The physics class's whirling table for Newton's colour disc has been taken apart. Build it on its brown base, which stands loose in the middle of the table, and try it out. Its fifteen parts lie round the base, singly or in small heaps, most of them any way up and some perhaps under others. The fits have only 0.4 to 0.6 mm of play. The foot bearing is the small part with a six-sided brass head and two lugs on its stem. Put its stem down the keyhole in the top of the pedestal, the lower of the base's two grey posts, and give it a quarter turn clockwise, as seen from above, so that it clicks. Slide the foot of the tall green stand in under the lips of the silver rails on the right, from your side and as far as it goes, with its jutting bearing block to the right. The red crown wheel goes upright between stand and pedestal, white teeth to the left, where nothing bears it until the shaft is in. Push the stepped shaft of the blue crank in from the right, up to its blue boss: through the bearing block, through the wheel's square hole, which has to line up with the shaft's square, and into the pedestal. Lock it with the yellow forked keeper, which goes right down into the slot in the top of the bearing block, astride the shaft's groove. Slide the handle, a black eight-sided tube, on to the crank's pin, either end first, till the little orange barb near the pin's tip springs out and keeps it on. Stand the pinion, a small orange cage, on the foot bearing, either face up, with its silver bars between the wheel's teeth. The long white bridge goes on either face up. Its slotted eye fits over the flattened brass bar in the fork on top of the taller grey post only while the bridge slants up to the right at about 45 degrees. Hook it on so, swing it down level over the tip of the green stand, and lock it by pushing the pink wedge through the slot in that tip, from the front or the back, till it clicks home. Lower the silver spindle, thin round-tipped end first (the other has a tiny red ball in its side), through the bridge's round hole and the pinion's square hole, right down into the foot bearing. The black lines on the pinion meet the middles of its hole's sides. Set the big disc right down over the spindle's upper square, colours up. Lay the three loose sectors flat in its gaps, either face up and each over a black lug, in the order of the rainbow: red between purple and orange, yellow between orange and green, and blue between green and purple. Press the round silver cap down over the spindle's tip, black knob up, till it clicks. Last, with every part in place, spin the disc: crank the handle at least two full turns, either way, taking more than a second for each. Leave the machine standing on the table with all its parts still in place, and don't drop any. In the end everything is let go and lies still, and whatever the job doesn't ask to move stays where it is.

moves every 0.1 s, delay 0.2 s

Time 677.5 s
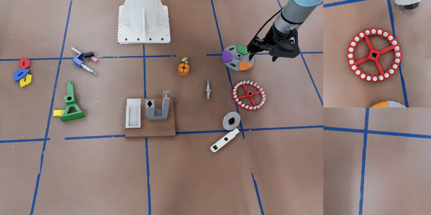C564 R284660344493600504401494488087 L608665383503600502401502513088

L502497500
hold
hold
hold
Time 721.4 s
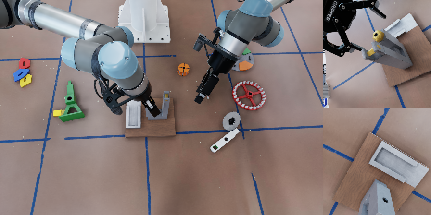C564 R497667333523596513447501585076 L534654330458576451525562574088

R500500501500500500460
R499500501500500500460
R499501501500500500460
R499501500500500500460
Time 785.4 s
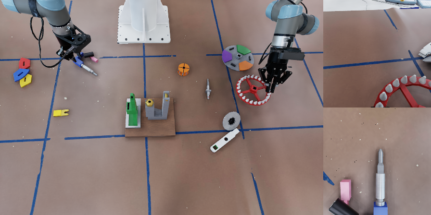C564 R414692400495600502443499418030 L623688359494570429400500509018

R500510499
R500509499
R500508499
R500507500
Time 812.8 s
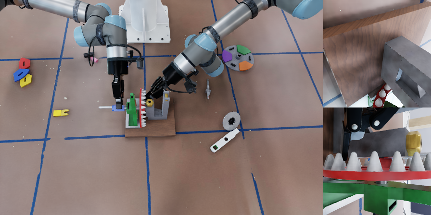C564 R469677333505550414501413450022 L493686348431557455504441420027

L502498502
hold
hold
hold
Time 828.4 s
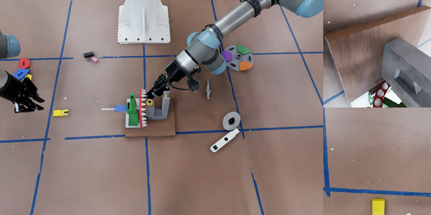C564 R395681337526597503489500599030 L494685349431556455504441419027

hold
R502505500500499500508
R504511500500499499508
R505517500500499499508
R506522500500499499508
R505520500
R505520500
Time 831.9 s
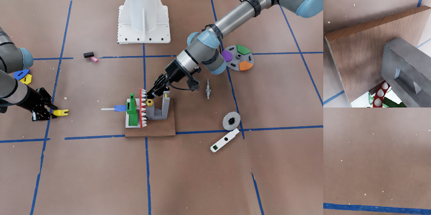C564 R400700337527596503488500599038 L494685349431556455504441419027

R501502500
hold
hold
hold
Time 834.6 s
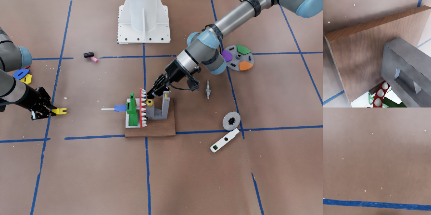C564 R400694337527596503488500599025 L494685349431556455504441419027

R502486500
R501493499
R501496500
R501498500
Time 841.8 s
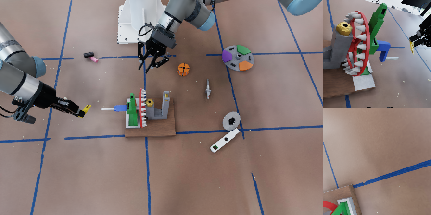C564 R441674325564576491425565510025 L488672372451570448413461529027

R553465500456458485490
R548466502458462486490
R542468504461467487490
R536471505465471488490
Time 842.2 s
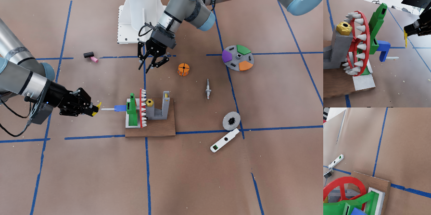C564 R453666325576565491437569464025 L488672372451570448413461529027

R530475505470476490490
R524480505476481492490
R517486504482487494490
R511492503489492496490
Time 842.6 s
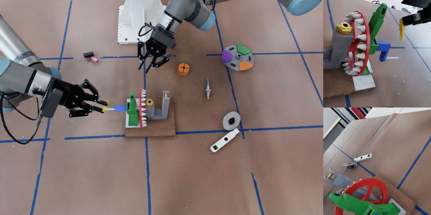C564 R462659326584554493457558431025 L488672372451570448413461529027

R506496502494495498490
R503498501497498499490
hold
hold
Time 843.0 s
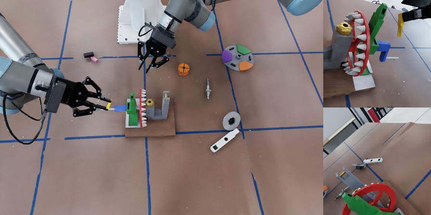C564 R464657327586551494462554425025 L488672372451570448413461529027

hold
R503501501498498499490
R509501502491493496490
R517502504482487493490
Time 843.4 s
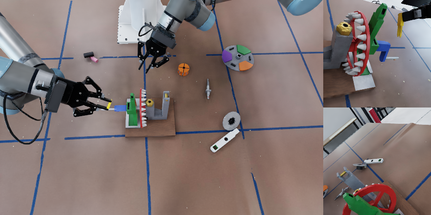C564 R464657327586551494463553424025 L488672372451570448413461529027

R524501507472481489490
R530500511463477485490
R532499514457475483490
R531497517456476482490
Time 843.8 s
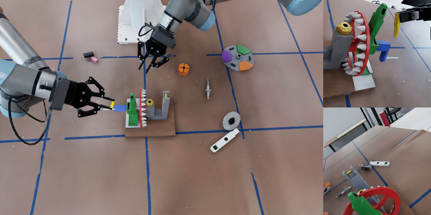C564 R468657328590544496476542413025 L488672372451570448413461529027

R527496517460480483490
R520497515468485486490
R513498510479490490490
R507499506487494494490
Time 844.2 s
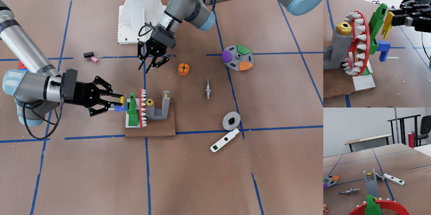C564 R476656332595530501498510401025 L488672372451570448413461529027

R503499503494497497490
R501500501497499499490
hold
hold
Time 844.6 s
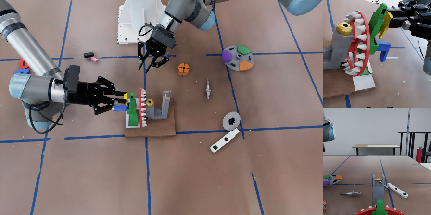C564 R477656333597525503503500400025 L488672372451570448413461529027

hold
R500501500
R501501501501500501490
R501504501
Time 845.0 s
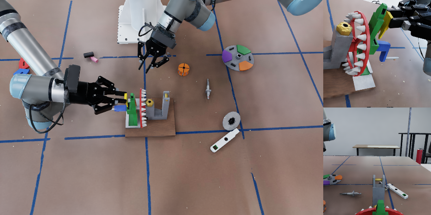C564 R477656333597525503503499400025 L488672372451570448413461529027

R501506501
R500509501
R500511500
R501509500
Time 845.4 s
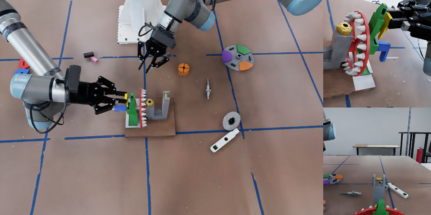C564 R477657334597526503503500400025 L488672372451570448413461529027

R501508500
R501506500
R500505500
R500504500
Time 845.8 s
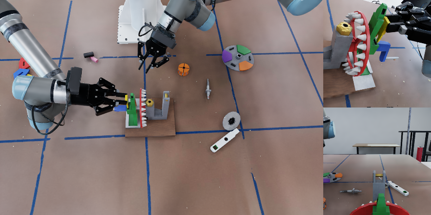C564 R478660334597526503503500400025 L488672372451570448413461529027

R500504500
R500504500
R501504500
R501505500
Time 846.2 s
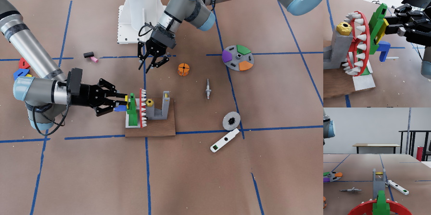C564 R477661334597526503503500400025 L488672372451570448413461529027

R501506500
R500507500
R500507500
R500506500
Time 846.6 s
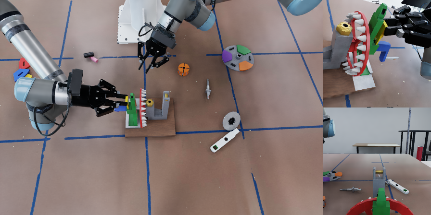C564 R478662334597526503503500400025 L488672372451570448413461529027

R500505500
R500504500
R500504500
R500504500
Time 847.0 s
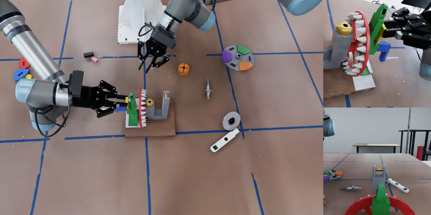C564 R477663334597526503503500400025 L488672372451570448413461529027

R500504500
R500504500
R501504500
R501504500
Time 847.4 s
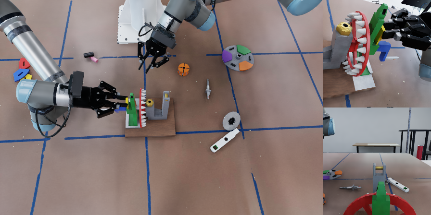C564 R477664334597526503503500400025 L488672372451570448413461529027

R501504500
R500504500
R500503500
R500503500
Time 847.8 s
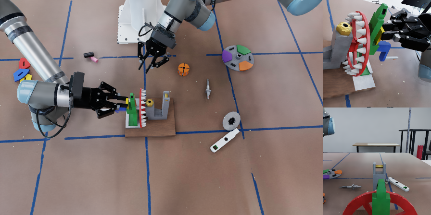C564 R478665334597526503503500400025 L488672372451570448413461529027

R500503500
R500503500
R500504500
R501503500
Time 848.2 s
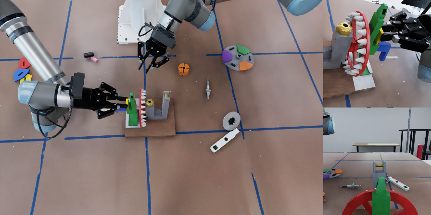C564 R477666334597526503503500400025 L488672372451570448413461529027

R500504500
R500503500
R500503500
R500502500
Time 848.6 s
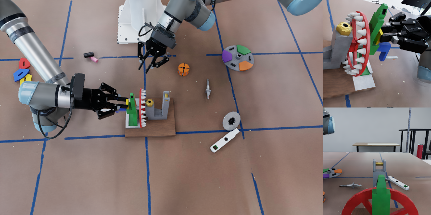C564 R477667334597526503503500400025 L488672372451570448413461529027

R500502501
hold
hold
hold
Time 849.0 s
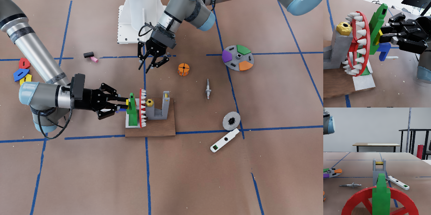C564 R478667334597526503503500400025 L488672372451570448413461529027

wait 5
R500501500
R500500500
R500500500500500500514
R500500500500500500510
R500500500500500500510
R500500500500500500510
R500500500500500500510
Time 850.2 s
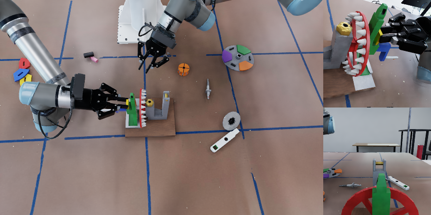C564 R478667334597526503503500400026 L488672372451570448413461529027

hold
hold
hold
hold
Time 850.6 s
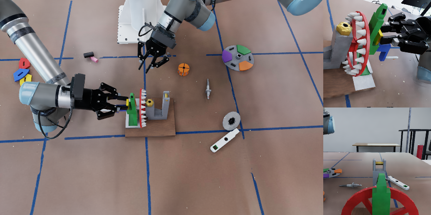C564 R478667334597526503503500400035 L488672372451570448413461529027

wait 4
R491488500
R481476500
R482457500500500500540
R484441498500500500540
R490449499500500500540
R494462499500500500540
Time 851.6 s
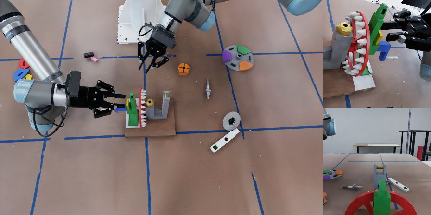C564 R474661334597525503504500400035 L488672372451570448413461529027

R496478499500500500540
R498488499500500500526
R498494498500500501512
R499497498500501501511
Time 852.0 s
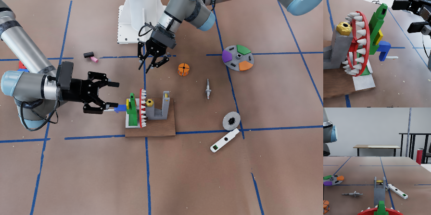C564 R473652334597525504504500400075 L488672372451570448413461529027

R499499498500501501505
hold
hold
hold
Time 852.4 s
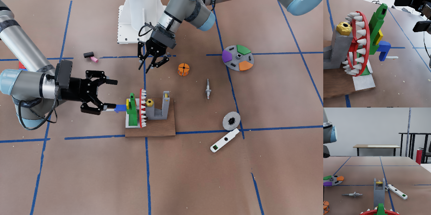C564 R473651334596526503503500400087 L488672372451570448413461529027

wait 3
R500502502
R500506505500500501500
R499513511500501503500
R498522519500502506500
R497530527500502510500
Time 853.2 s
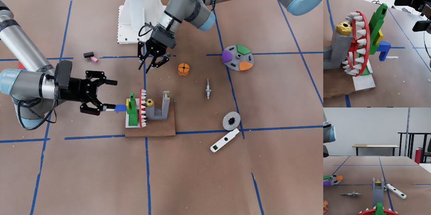C564 R473653334596527502502499400087 L488672372451570448413461529027

R494538535500503513500
R490544543500503516500
R485549551499503519500
R480552559499502522500
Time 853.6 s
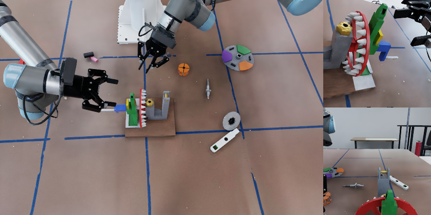C564 R472660340594535500500499400087 L488672372451570448413461529027

R473553566498500525500
R466552573498499527500
R458549578497497529500
R450544582497495530500
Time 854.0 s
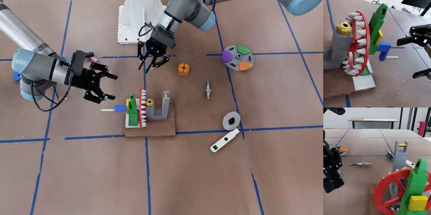C564 R466673354586552498499498400087 L488672372451570448413461529027

R443537585497493531500
R437530585497491532500
R432522584497489532500
R429514581497487531500
